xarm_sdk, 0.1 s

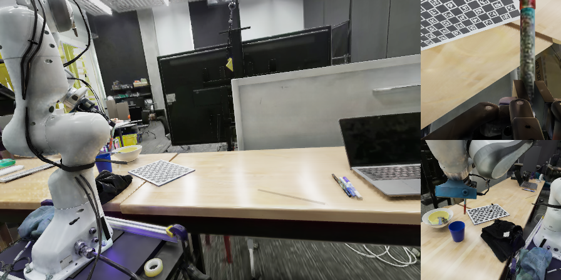R 426 251 256, 44 -53 -72, 79 61 3, 11. Camera -380 -594 367, 90 37 -23, 35 -93 -12
arm.set_servo_cartesian([426.1, 250.7, 256.3, 177.4, 43.7, 125.7])
arm.set_gripper_position(105)

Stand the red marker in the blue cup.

arm.set_servo_cartesian([423.1, 313.3, 246.0, 179.7, 45.9, 133.4])
arm.set_gripper_position(0)
